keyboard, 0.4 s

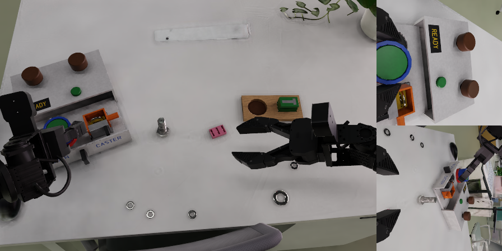R 116 666 309, -86 47 20, 23 0 97, 59. L -304 680 348, -18 77 61, 96 1 28, 70. Camera 767, 0 88 47, 100 0 0

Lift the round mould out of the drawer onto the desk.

L> d56 r12 s5 e1 x41
